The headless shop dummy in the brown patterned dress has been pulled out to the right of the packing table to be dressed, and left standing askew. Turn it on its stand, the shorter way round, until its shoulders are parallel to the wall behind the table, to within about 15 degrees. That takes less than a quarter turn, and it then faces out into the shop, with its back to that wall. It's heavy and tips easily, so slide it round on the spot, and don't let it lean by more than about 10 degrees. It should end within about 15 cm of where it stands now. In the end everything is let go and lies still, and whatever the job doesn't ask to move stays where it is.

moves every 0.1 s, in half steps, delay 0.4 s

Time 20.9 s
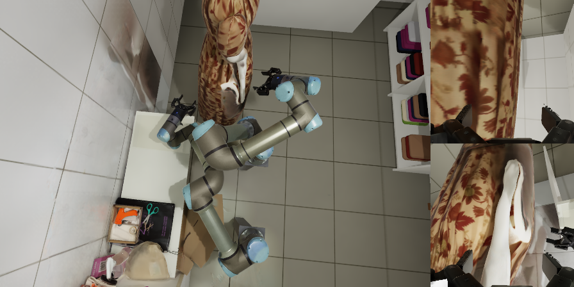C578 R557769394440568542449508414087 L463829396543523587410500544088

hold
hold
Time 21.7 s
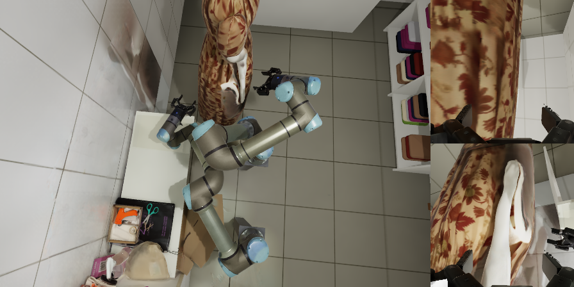C578 R557769394440568542449508414087 L463829396543523587410500544088

hold
hold
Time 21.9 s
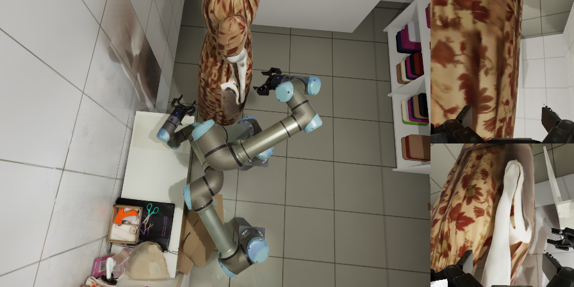C578 R557769394440568542449509414087 L463829396543523587410500544088

hold
hold
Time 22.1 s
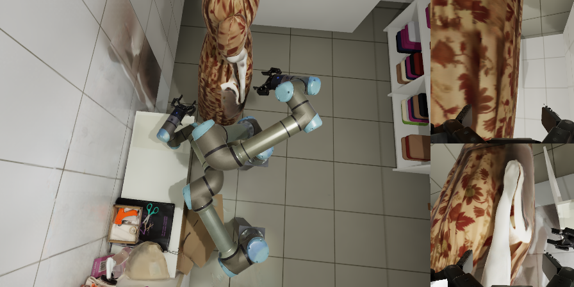C578 R557769394440568542449509414087 L463829396543523587410500544088

done
